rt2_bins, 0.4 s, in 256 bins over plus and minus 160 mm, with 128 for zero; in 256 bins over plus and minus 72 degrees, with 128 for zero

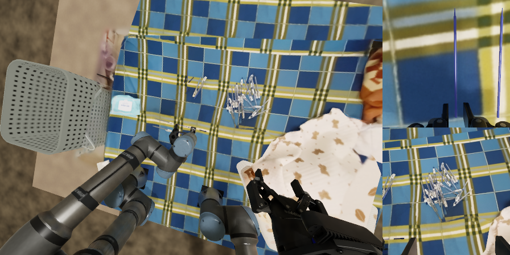R 370 -318 438, 51 -2 -86, -3 -100 0, 88. L 352 -51 15, 0 0 -100, 100 -1 0, 21. Camera 465 -113 781, -7 11 -99, 23 -97 -12

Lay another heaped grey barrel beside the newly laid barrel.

0 128 128 128 128 128 128 0 132 129 145 128 128 130 195
